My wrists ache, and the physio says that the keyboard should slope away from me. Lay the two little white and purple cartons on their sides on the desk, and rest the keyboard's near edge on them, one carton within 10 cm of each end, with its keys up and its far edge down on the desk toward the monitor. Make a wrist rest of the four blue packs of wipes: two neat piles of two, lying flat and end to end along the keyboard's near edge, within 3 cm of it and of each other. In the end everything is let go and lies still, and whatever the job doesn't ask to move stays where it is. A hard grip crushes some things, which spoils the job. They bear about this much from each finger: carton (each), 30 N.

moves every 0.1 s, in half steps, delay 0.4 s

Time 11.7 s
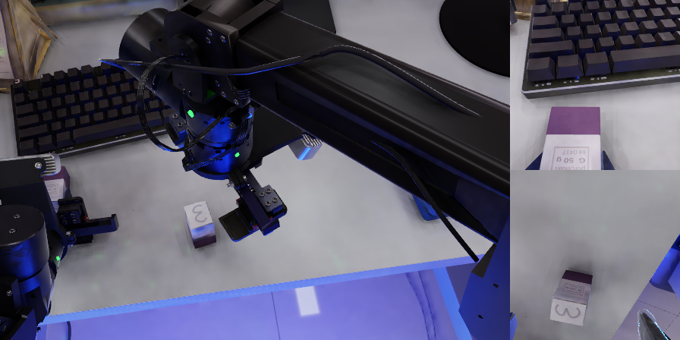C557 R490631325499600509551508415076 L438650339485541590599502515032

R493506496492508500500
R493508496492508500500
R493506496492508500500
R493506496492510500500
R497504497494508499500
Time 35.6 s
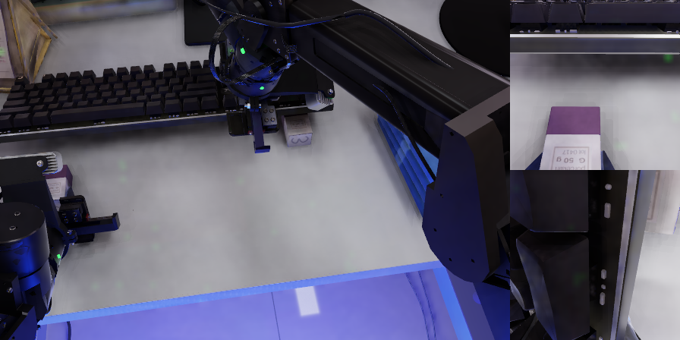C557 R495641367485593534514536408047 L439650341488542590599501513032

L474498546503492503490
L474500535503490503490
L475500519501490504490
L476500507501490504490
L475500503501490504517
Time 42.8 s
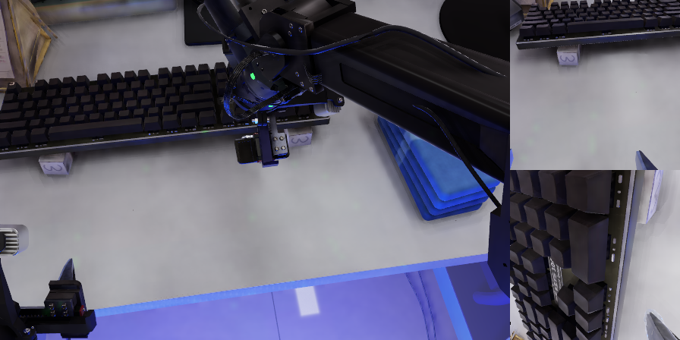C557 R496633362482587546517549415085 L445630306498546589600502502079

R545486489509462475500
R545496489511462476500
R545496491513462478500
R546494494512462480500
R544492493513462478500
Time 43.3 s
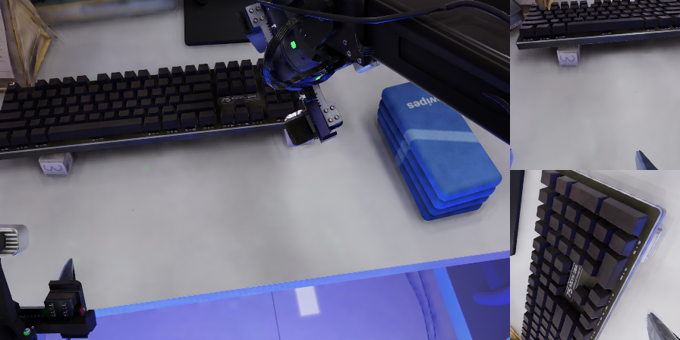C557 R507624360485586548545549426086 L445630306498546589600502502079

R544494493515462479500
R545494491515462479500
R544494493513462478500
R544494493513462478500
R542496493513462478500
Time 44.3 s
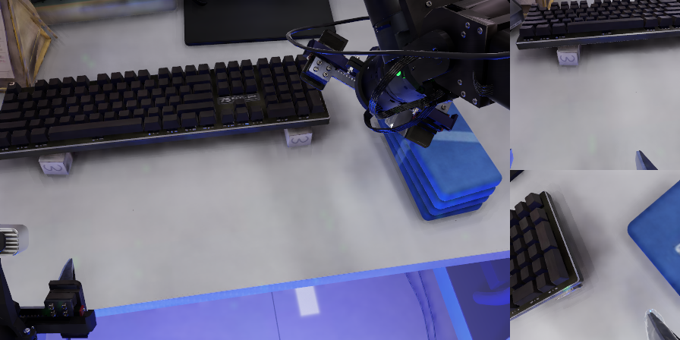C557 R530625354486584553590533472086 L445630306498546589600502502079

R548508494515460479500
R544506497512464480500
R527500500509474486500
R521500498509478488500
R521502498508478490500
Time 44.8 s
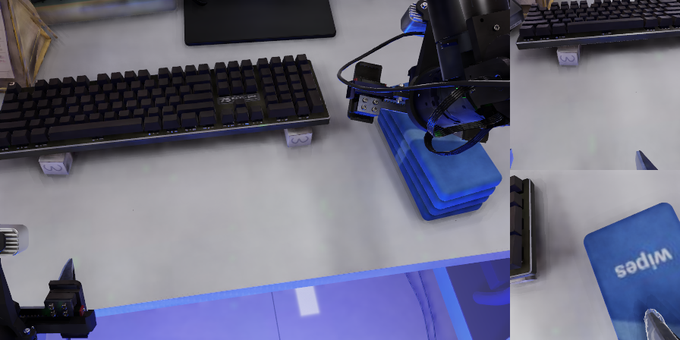C557 R542627351484582555598518501086 L445630306498546589600502502079

R523502499508480491500
R518500500508482491500
R510498500507488495500
R508498500505488495500
R508498500505488495500
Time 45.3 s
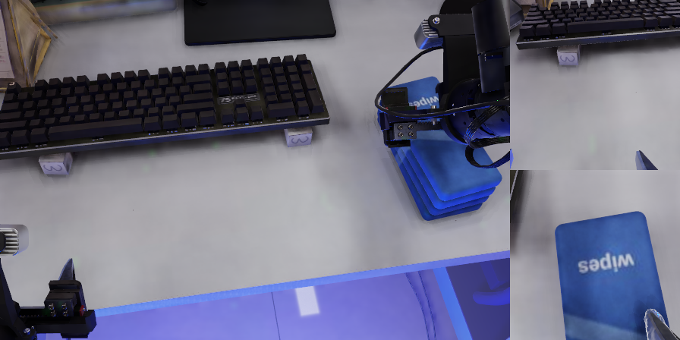C557 R551629349484581556598506520086 L445630306498546589600502502079

R510500500505488495500
R512500501505488495500
R508498500505492497500
R502496500504494499500
R498496502
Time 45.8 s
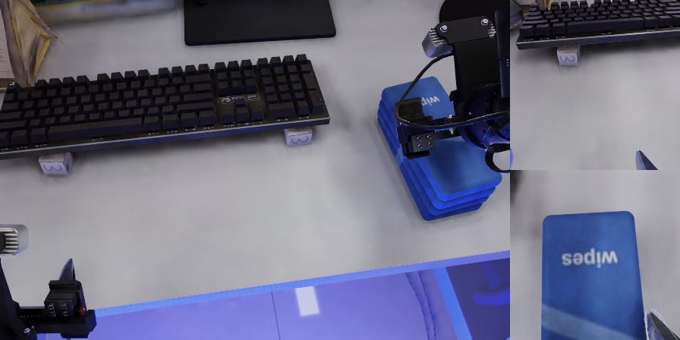C557 R554629349483581557596500528086 L445630306498546589600502502079

R497498503
hold
hold
hold
hold
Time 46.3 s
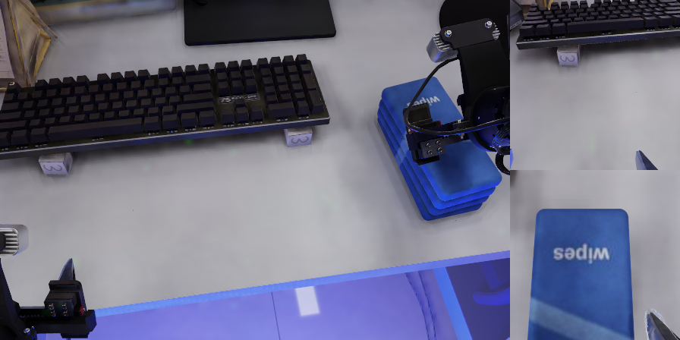C557 R556630348483580557595498532086 L445630306498546589600502502079

hold
R502504500
R502508500
R502520502
R500530502
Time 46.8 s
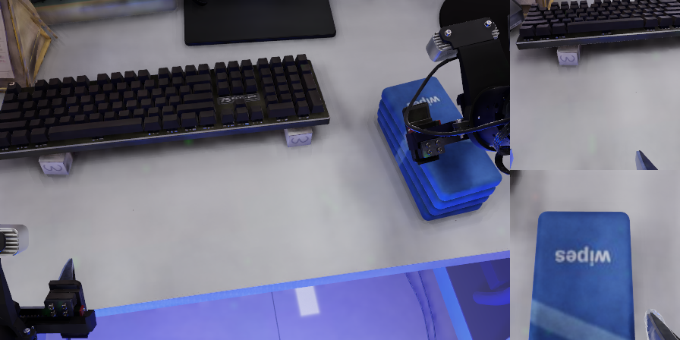C557 R556630349482580558594498533086 L445630306498546589600502502079

R500546502
R500550502
R500544502
R499534504
R499526504
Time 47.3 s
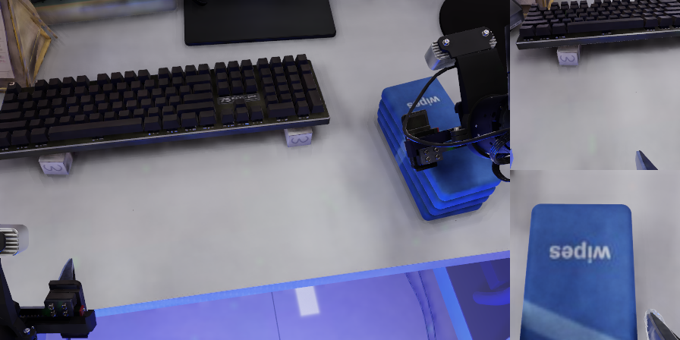C557 R556634349482579558594498533086 L445630306498546589600502502079

R500524502
R500514502
R500508502
R498504502500500502475
R498504500500500502475
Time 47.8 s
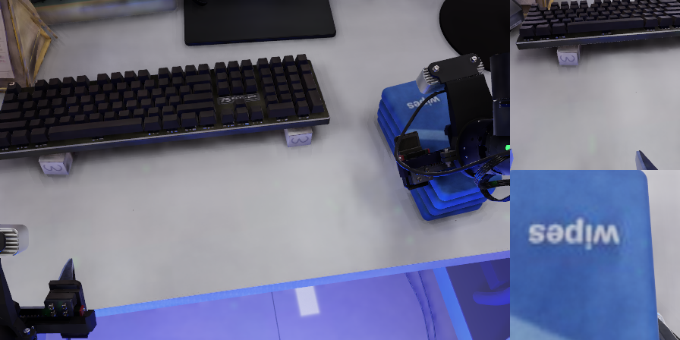C557 R556642349482579558594498533086 L445630306498546589600502502079

R498504498498500502485
R498504500498500500485
R498504498498500500485
R499484496
R500466492
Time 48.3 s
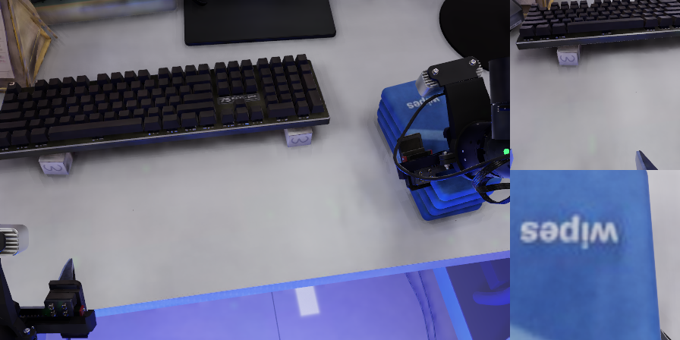C557 R556643349482579559594498533077 L445630306498546589600502502079

R487448483498494500490
R475434484504488501490
R452442488508478502490
R438460485508472502490
R429474479506468501490
R429474479508466502490
R429476481508466502490
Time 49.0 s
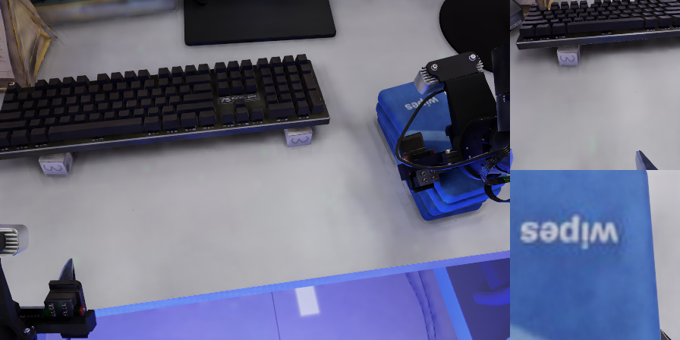C557 R553637344479582554593499537077 L445630306498546589600502502079

R429478481508468502490
R428478482507468504490
R425478488509468504490
R422480491509468504490
R422484493507468504490
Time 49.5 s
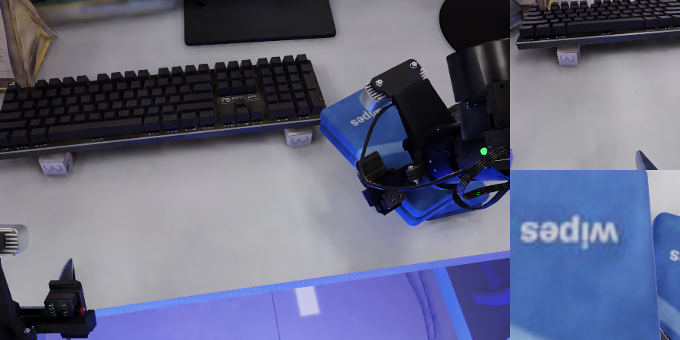C557 R538635337466582546581500559077 L445630306498546589600502502079

R421486497507470504490
R418486499507470506490
R420488499507470506490
R420488501507470506490
R418490503507470506490
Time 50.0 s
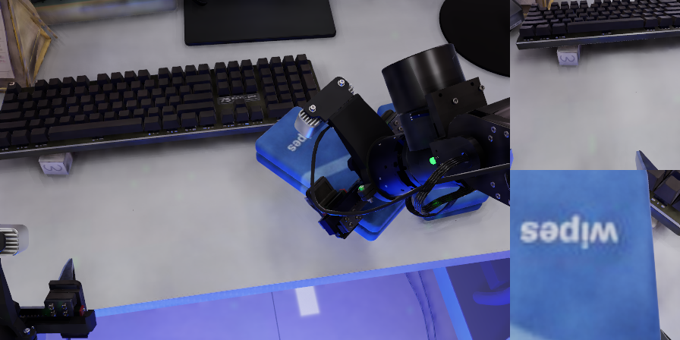C557 R521635332456582537563500577077 L445630306498546589600502502079

R418490501505472505490
R420492501505472505490
R420492501505472505490
R418492501505472507490
R418492499505472507490
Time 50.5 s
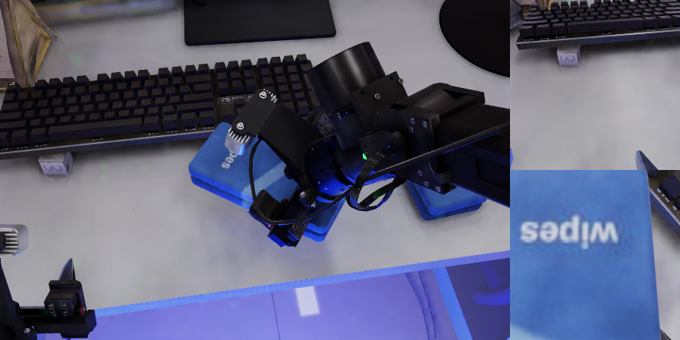C557 R504637330448582526544500590077 L445630306498546589600502502079

R418490499505470507490
R418490499505470507490
R419492497503470507490
R419492497503470507490
R419492495503470507490
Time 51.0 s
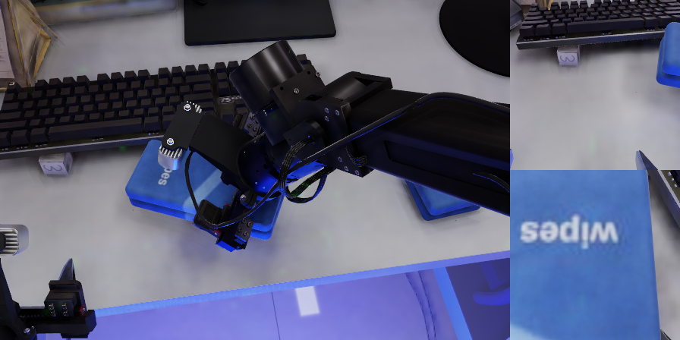C557 R487640330444582514524500597077 L445630306498546589600502502079

R420490493503470507490
R420494493501472506490
R426498492501474506490
R452496494501482506490
R466500495501488506490
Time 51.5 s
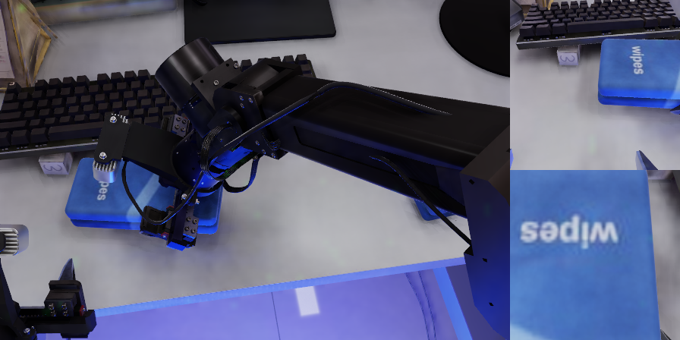C557 R469643329442581502503499600076 L445630306498546589600502502079

R469500500500492508490
R467502501500494508490
R469498500502494509490
R476488499502494509490
R479484502502496509490
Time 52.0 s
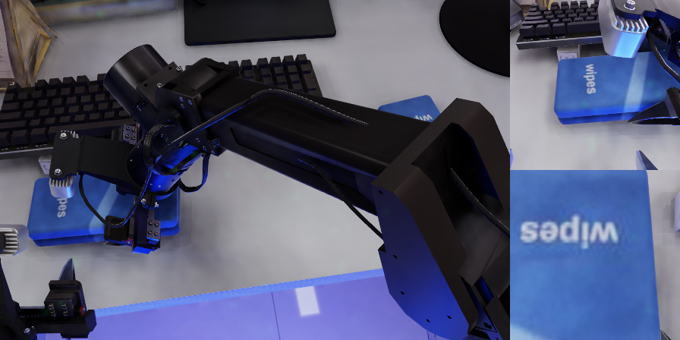C557 R458648329443582494489500599076 L445630306498546589600502502079

R481488502502496509490
R481492502502496509490
R482498500500498508490
R484502499501498506490
R486502497
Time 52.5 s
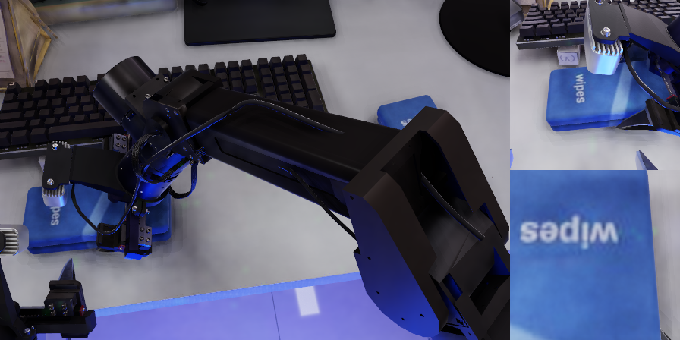C557 R455652329443582492487500599076 L445630306498546589600502502079

R493502494
R495502493
R497502493
R497502493
R497502493
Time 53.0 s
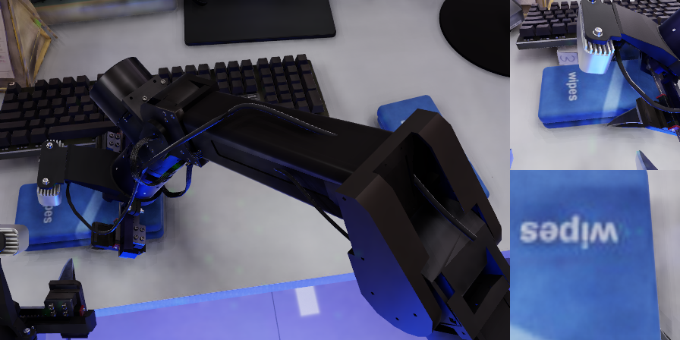C557 R453652330440580494486498599076 L445630306498546589600502502079

R497502493
R497502493
R499502494
R499502494
R499502494
R499500494498500500514
R499500496498500500511
R501502496498500500508
R505502505
R505502505
R505502505
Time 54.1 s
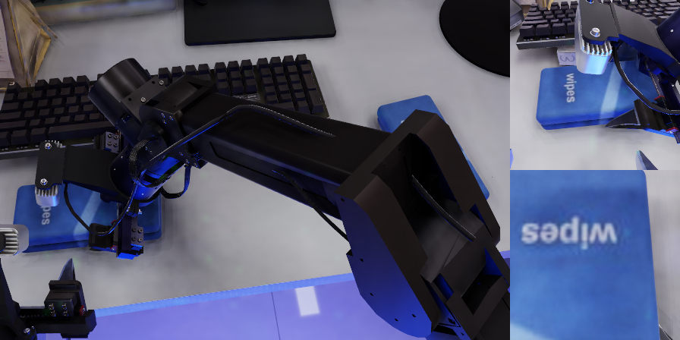C557 R452652329439579493486498599082 L445630306498546589600502502079

R511484506
R517466506
R523442507
R523418509
R532416513505506503500
R546428516505512503500
R559454521505522503500 L507516508500498500500
R566472525506530501500 L515532514500496500500
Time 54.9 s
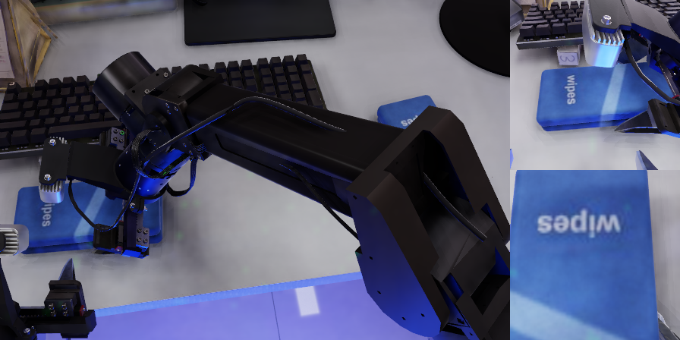C557 R455648328441580490487502599086 L445630306498546589600502502079

R567476529508534502500 L524546522502490498500
R567474533507534504500 L527548528504486499500
R566472535507534504500 L526552530505486497500
R567474533507534504500 L526552530505486497500
R567476531508532502500 L521544537505488497500
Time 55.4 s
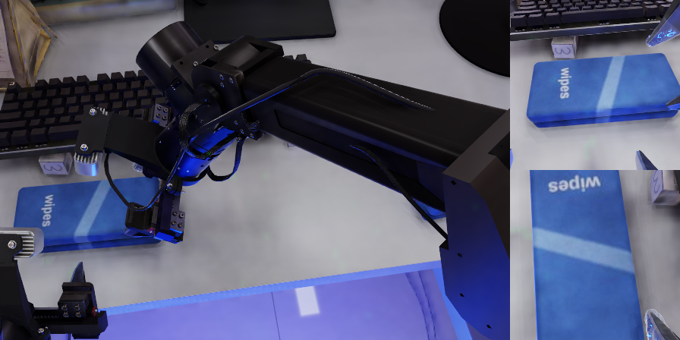C557 R469640329442581498500503600086 L447635308496548588600503503079

R567476531508532502500 L515534546504488499500
R569476531508534502500 L502516546502492498500
R569476531508534502500 L494506538
R569476531508534502500 L491502533
R571478530508534502500 L492506527
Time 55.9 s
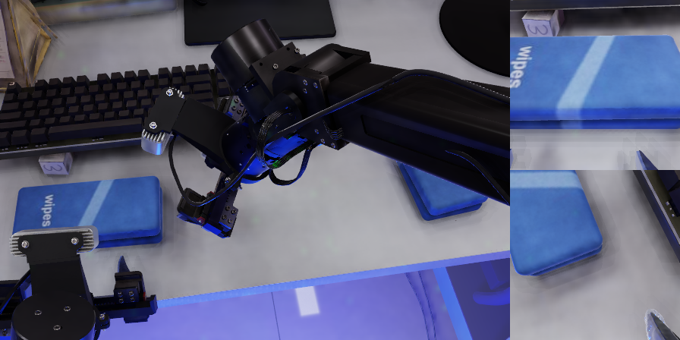C557 R486638332444582512525503597086 L453648316489547588599503511079

R571478530508534500500 L495508525
R571478530508534500500 L495508523
R573480530508532500500 L495508513
R575482531508532500500 L498508502
R573484532508532500500 L502504480
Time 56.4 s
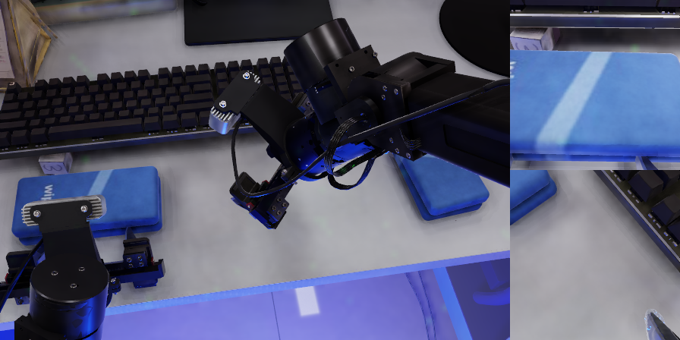C557 R503636335450583525549503587086 L453649325487545588599501514079

R573486532508532500500 L506498464
R573490532508532500500 L519486451500502502500
R575492532508532500500 L531474449502504500500
R575494532509532498500 L546472459500506500500
R574496534509532498500 L551474470500508500500
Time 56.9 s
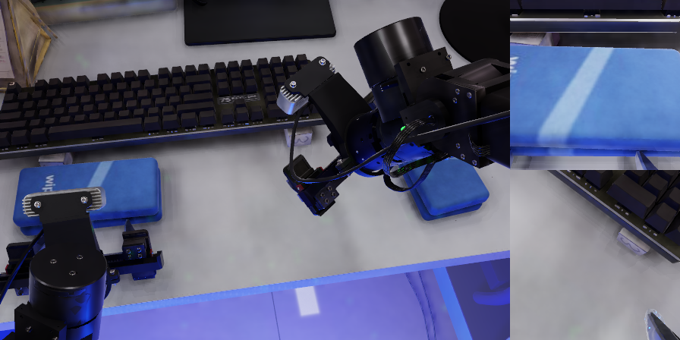C557 R521635339460584537569502572086 L453649325487546588599502514079

R574498534507530497500 L556476475498510502500
R571498534507528497500 L554476479498510502500
R547494527509520498500 L534482485
R538496523508516500500 L525488487500504502500
R538496523506516499500 L523488489500504502500
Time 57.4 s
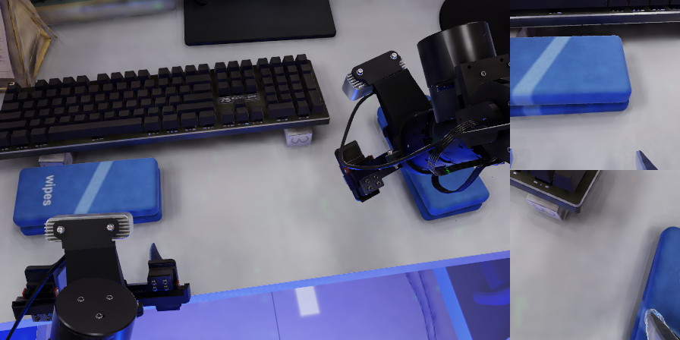C557 R538638343471585545584501554086 L464643316493546589600502507079

R540494523507516497500 L527484489
R534494522507514497500 L522486491500502500500
R522492519507510497500 L512492492
R521494519507510497500 L510494494500502500500
R521494517507508497500 L509492496
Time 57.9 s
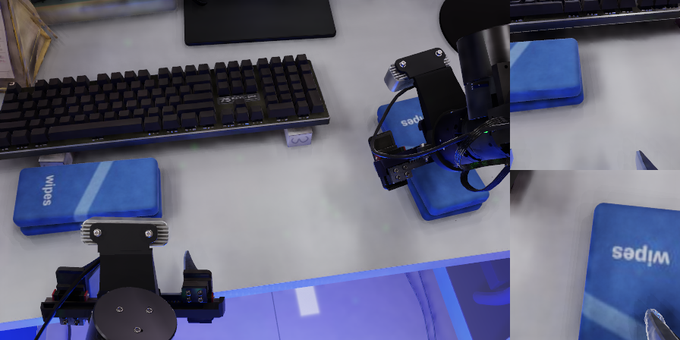C557 R548639346478585548591501541086 L473639313499546589600502500079

R523492517507508497500 L511492496
R523492517507508497500 L511492496500502500500
R521494519507508497500 L509492496
R519492518507508497500 L509492496
R515490516509506498500 L505496497
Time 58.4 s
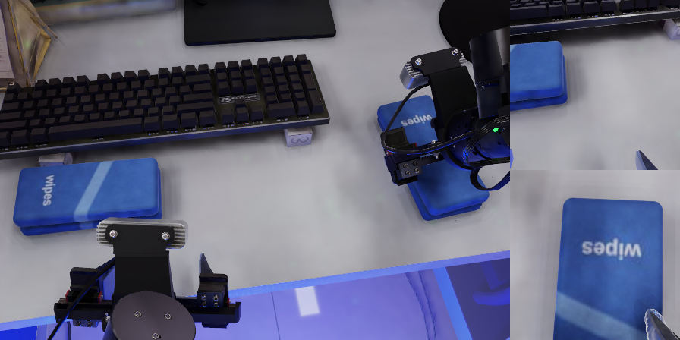C557 R552640347481585549594500535086 L477638312501546589600502498079

R509488514509504498500
R507488514507504497500 L496498499
R507486514507504497500 L496498499
R507486514507502497500 L496498499
R505486513507502497500
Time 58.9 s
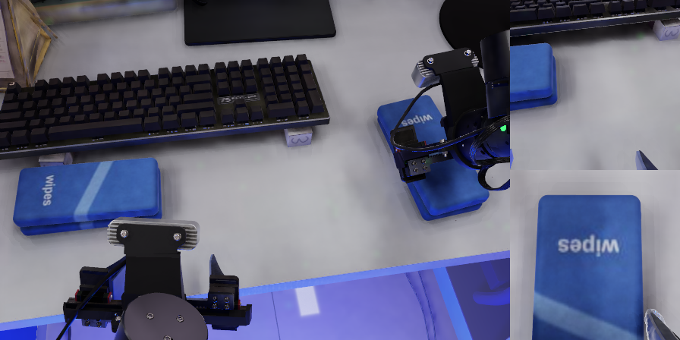C557 R555641348483585550595500532086 L480636311503546589600502496079

R503488513507502497500
R502490509
R501494504
R500496502
hold
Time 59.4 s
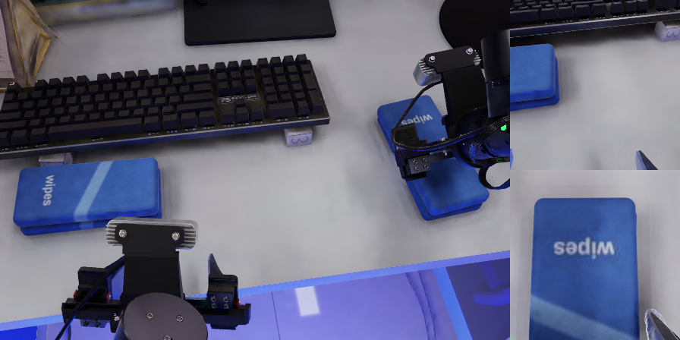C557 R556641349484585551595499530086 L479636311502546589600502497079

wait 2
R500502500
R502506500
R500520500
R500534498
R501550496
R501556496
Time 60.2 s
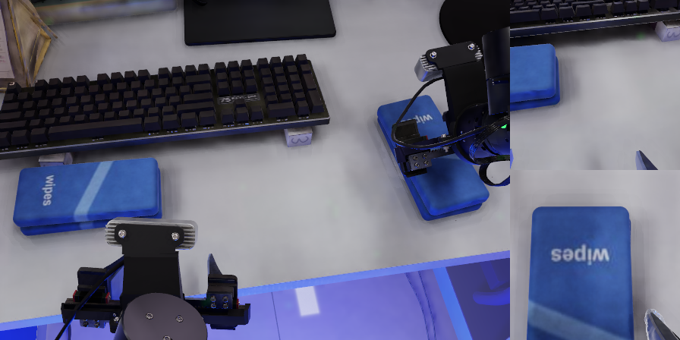C557 R556640350485583553595498530086 L479636311502546589600502497079

R500550498
R500542500
R500532500
R500528498
R500518498
